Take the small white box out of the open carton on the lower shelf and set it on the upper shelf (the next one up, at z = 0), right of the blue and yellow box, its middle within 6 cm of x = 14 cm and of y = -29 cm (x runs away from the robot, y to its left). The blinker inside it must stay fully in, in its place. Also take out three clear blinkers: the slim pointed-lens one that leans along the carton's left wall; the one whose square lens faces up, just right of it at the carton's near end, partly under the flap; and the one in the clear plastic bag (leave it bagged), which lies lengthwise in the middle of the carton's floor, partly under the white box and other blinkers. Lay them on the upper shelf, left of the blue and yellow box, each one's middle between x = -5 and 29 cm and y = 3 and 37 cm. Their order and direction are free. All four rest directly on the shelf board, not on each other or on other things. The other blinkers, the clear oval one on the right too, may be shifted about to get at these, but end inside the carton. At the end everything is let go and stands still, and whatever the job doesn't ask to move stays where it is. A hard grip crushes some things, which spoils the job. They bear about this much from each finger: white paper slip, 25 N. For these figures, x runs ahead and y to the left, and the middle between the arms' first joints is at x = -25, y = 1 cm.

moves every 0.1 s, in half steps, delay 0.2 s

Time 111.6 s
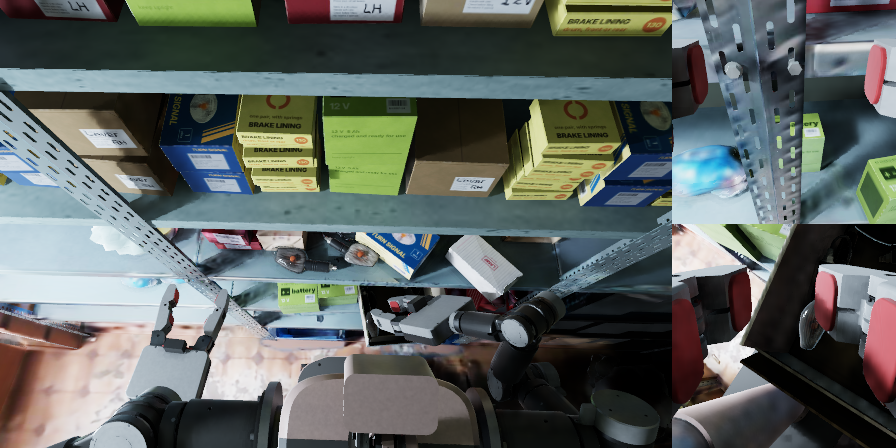C567 R528798310452584527582530549047e590764259 L412760312509529595599505489106e349705220

R505590529490520490500
R497580528491518492505
R490568526492516493500
R485554523492512496500
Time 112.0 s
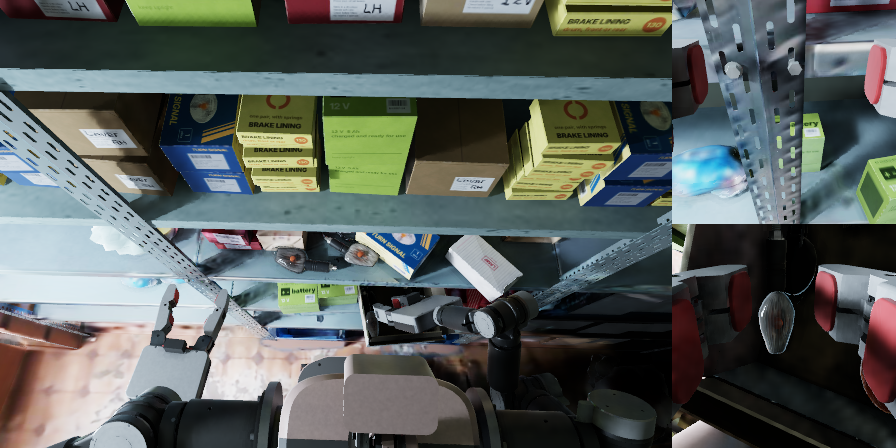C567 R531818318464589528591526532045e590767253 L412760312509529595599505489106e349705220

R483546521493510498506
R489526512496506498506
R497508500
hold
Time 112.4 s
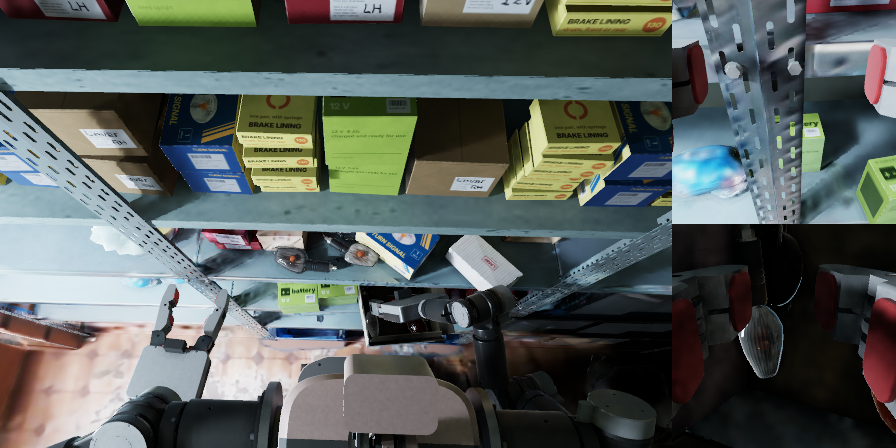C567 R527828321468591526594526524043e588767253 L412760312509529595599505489106e349705220

R500500500500500500507
hold
hold
hold
